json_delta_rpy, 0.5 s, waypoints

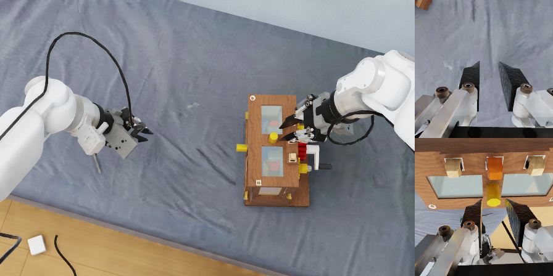R 521 22 235, -14 49 -86, -97 -26 1, 25. L 480 312 101, 24 -50 -83, -74 47 -49, 20. Camera 85 59 1417, 31 9 -95, 27 -96 0

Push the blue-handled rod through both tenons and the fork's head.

{"right": {"position": {"x": 0.1, "y": 0.1, "z": 0.1}, "grip": 0.26}, "left": {"position": {"x": 7.4, "y": 164.1, "z": -38.9}, "rotation": {"roll": 30.0, "pitch": 11.0, "yaw": -13.2}, "grip": 0.19}}
